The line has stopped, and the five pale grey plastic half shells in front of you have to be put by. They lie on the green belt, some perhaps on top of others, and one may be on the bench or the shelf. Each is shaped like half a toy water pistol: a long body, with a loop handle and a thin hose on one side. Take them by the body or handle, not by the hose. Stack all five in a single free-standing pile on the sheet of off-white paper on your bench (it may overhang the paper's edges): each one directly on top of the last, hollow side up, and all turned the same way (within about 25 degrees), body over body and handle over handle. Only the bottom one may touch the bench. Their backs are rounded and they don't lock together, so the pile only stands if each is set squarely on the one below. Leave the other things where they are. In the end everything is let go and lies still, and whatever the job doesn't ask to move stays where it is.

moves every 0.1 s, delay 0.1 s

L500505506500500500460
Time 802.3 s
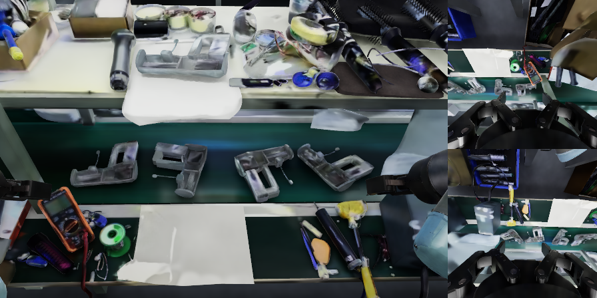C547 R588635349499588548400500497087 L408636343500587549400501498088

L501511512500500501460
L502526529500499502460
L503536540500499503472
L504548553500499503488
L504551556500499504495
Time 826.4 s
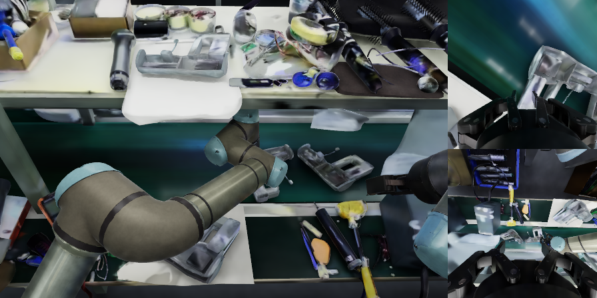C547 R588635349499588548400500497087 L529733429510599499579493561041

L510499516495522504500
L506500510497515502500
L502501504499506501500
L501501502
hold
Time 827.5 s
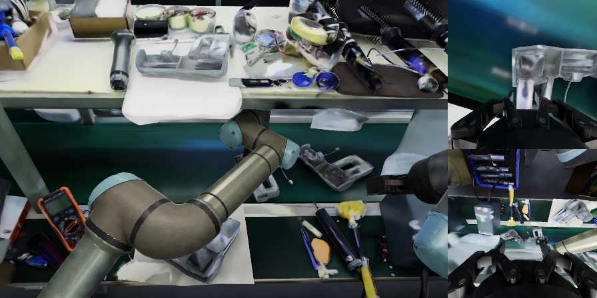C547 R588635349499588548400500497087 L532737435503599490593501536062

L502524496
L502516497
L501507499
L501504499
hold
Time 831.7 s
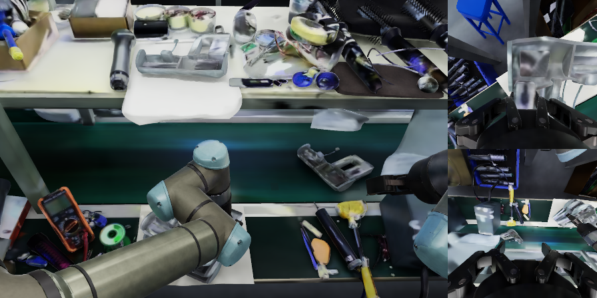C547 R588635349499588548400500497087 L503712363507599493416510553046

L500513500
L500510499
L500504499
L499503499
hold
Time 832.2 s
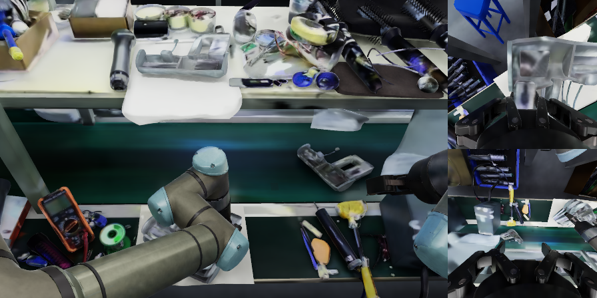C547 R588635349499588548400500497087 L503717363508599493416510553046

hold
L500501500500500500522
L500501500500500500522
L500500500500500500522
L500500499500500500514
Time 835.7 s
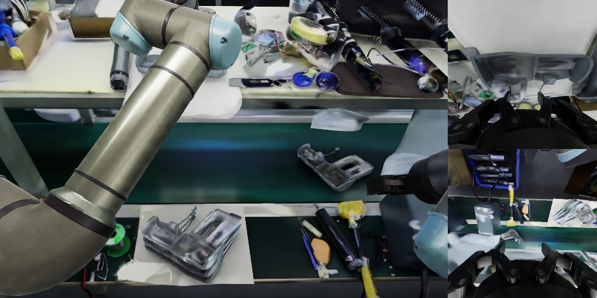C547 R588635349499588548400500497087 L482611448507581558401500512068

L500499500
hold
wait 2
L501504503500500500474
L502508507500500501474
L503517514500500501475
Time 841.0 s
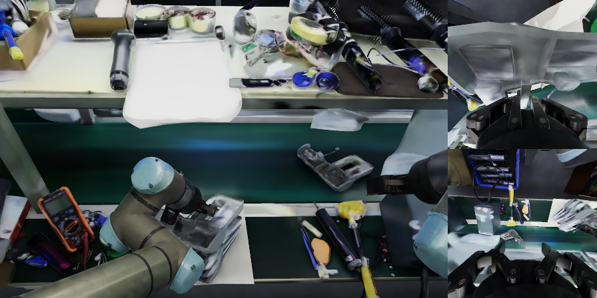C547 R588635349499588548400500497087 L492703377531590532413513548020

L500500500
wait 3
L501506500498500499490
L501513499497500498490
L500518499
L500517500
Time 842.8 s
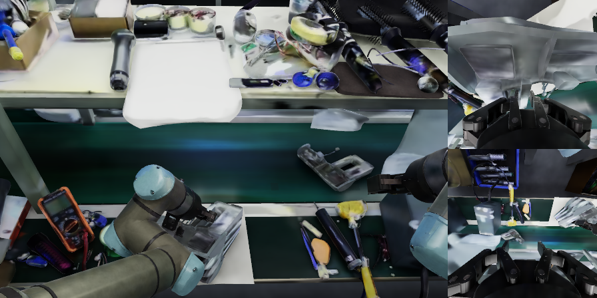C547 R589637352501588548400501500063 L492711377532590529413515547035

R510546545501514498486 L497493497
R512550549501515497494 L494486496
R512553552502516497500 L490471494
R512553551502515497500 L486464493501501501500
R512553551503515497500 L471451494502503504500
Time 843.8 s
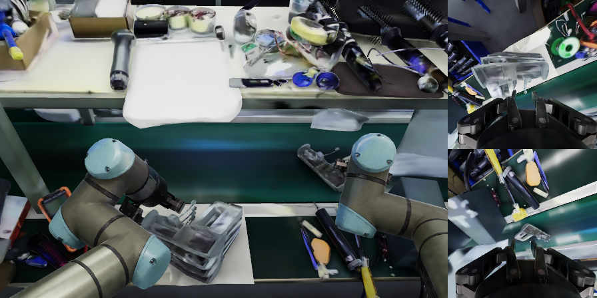C547 R600682396532582548411508545041 L468684369523593530413505550042

R512553552507515497500 L433466469501497507500
R512552552507514497500 L433466469501497507500
R512553550508513497500 L434467469501497507500
R512554550509513497500 L434466469501498507500
R513554551510514498500 L435467469501497507500
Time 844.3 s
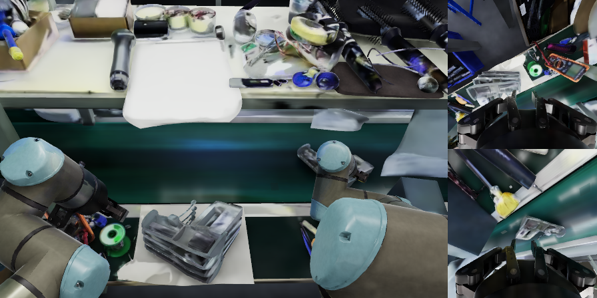C547 R606706420547574548424506565041 L438669354511594532411495546042

R513553552509514498500 L435467469502497507500
R512545555505514501500 L444472473501497506500
R512540557501514503500 L452475478501498505500
R510528552498512505500 L469483485501499504500
R508522544497510505500 L479489490
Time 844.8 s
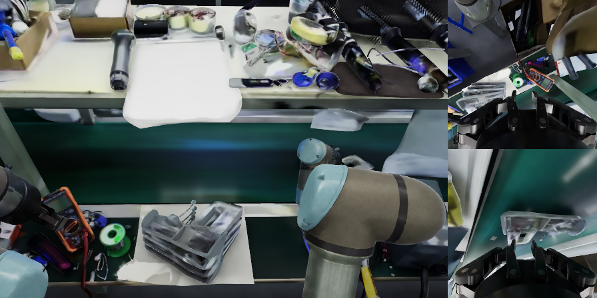C547 R612727444557571543440499580041 L412656342501594534411486542042

R505512530497507504500 L491495496
R503509520497505502500 L495497499
R501504508
R500502504
hold
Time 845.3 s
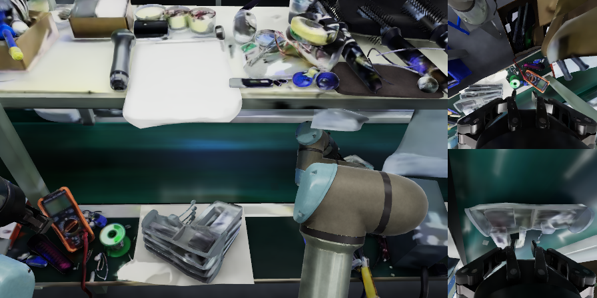C547 R614732455557574535448500585041 L408654340499594534411484542042

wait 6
R504505502
R509510504
R516518508
R520523510
R519523511
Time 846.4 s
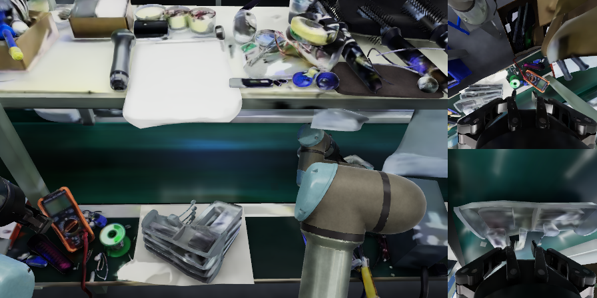C547 R617736457557574535448500585041 L408654341499594534411484542042

R517520509
R511513506
R508509504
R504503502
R503501501
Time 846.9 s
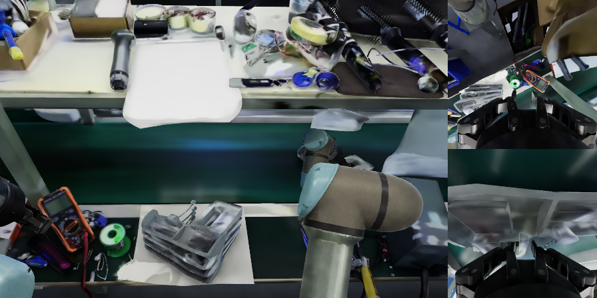C547 R623743461557574535448500585041 L408654341499594534411484542042

hold
hold
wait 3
R500500500500500500460
R500500500500500500460
R500499500500500500460
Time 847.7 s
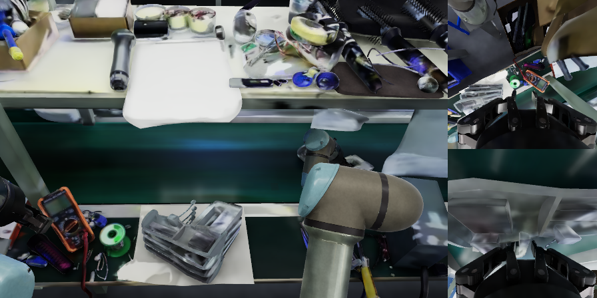C547 R623744461557574535448500585033 L408654341499594534411484542042

R500499500500500500475
R499492500500500500480
R498486500500500501480
R480474498502502502480
R463468496503504503490
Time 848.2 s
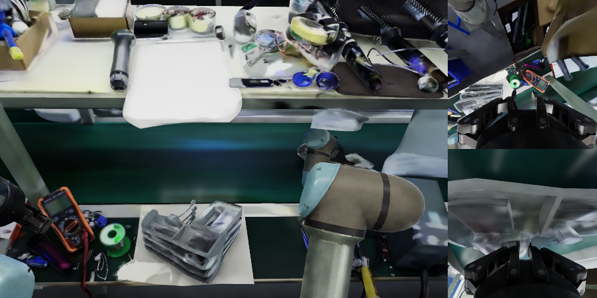C547 R623741461557575535448500585020 L408654341499594534411484542042

R442465491505505503490
R436468487505504503490
R431471480505501503490
R433471475503499503490
R436472467502496503490
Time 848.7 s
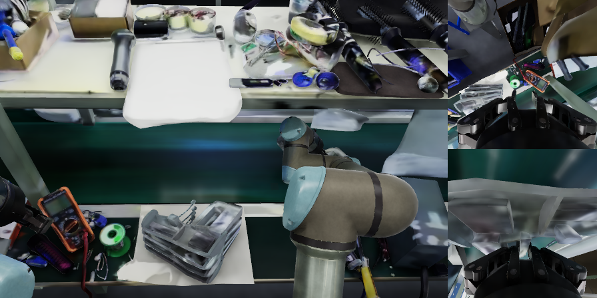C547 R597727455555575537452491588020 L408654341499594534411484542042

R439471462501494503490
R444472454500490503490
R447471451500488503490
R450472448499486503490
R451472448498486503490
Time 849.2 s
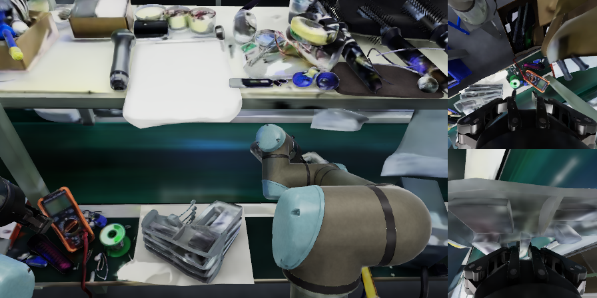C547 R570714436545577544442488580020 L408654341499594534411484542042

R450472448497486502490
R449472449497487501490
R445474451495488500490
R442476454494488499490
R438481457492489497490
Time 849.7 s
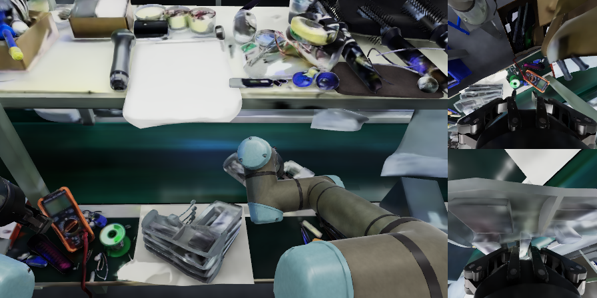C547 R547702413534581548427491567020 L408654341499594534411484542042

R436484459491489496490
R434488462490490495490
R433489464490491495490
R433492465490491495490
R435495465490491494490
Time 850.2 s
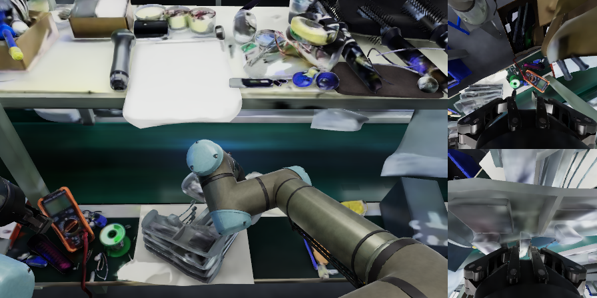C547 R517696394532586540416506555020 L408654341499594534411484542042

R444499470491492495490
R453501474493493495490
R469502483495495497490
R479502488497497498490
R491501496
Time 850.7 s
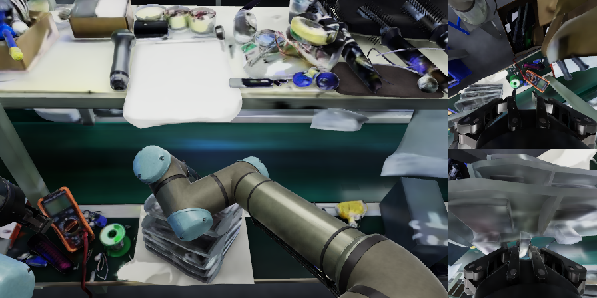C547 R495695383534588534412517544020 L408654341499594534411484542042

R496500498
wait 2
R499507499499499499490
R499514499
R499519499
R500519500
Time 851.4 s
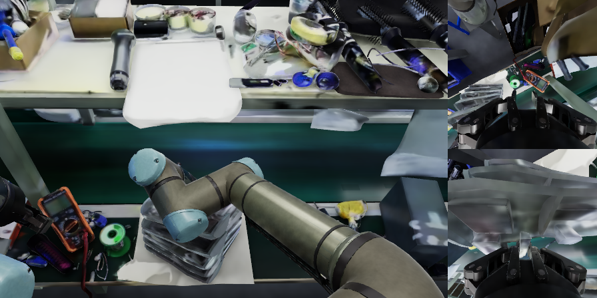C547 R494698382534588533411519543020 L408654341499594534411484542042

R500514500
R500510500
R500504500
R500503500
hold
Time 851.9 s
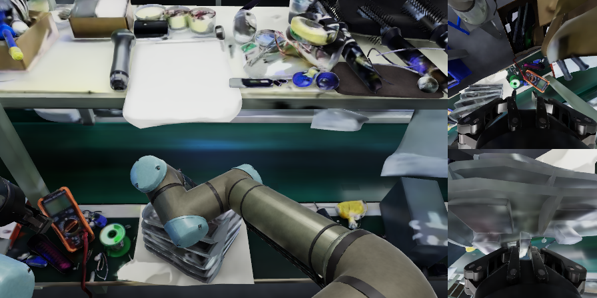C547 R494703382534588533411519543020 L408654341499594534411484542042

hold
R500501500499500499521
R501501500499500499521
R500500500500500500521
R500500499500500500515
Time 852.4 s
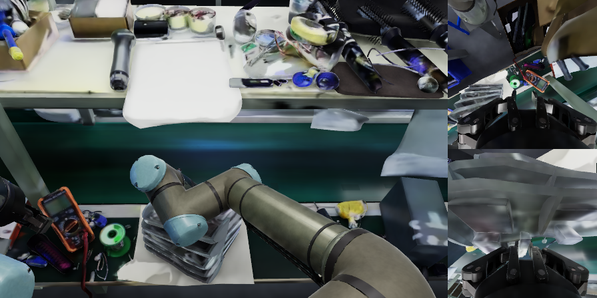C547 R494703382535588532412520542032 L408654341499594534411484542042

R497493497
R495486495
R491475493501501501500
R490468492
R498466495502503501500
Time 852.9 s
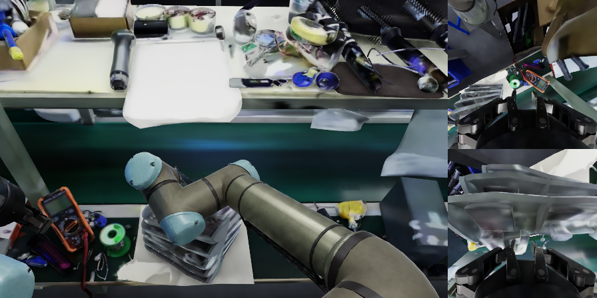C547 R492698380535588532412520543041 L408654341499594534411484542042

R507469499502504502500
R515476484501503501500
R517479467500500501500
R517484455499498499500
R516484458499497499500
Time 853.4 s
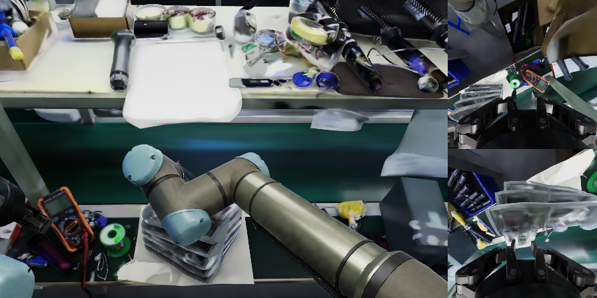C547 R496686372535588532413518546041 L408654341499594534411484542042

R511491469499497499500
R508495479
R503499491
R501499496
hold
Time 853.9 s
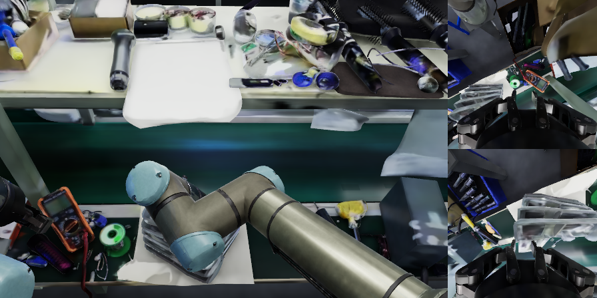C547 R500683361534588532412519543041 L408654341499594534411484542042

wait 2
R503496496
R507492492
R516481482
R522474475
R525471473
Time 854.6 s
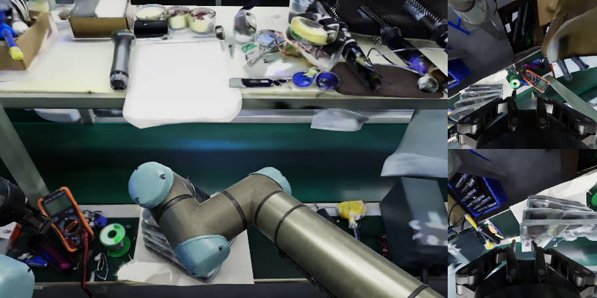C547 R503678356534588532412519543041 L408654341499594534411484542042

R523474475
R517482482
R512488488
R505495495
R502498498
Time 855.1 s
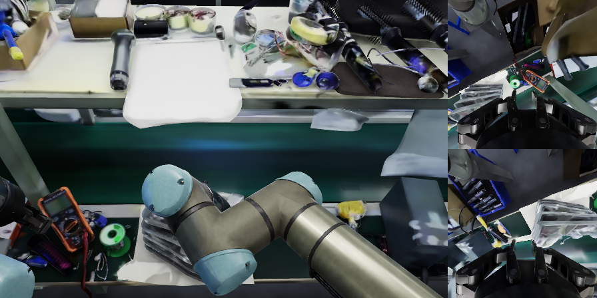C547 R511669347534588532412519543041 L408654341499594534411484542042

hold
hold
hold
hold
hold
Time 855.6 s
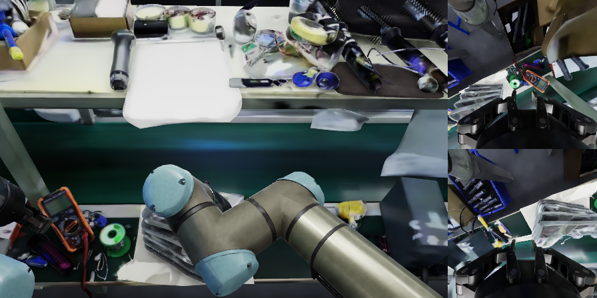C547 R511669347534588532412519543041 L408654341499594534411484542042

hold
hold
hold
hold
hold
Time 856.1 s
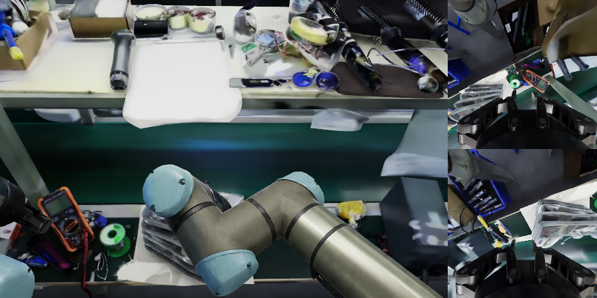C547 R511669347534588532412519543041 L408654341499594534411484542042

hold
hold
hold
hold
hold
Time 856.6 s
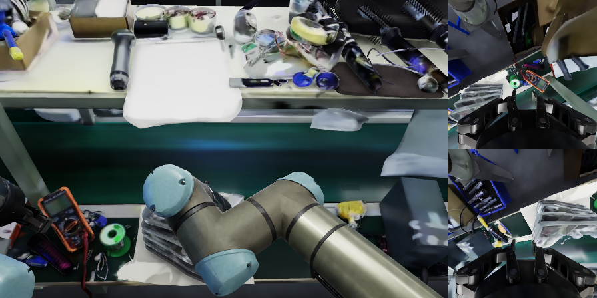C547 R511669347534588532412519543041 L408654341499594534411484542042

done
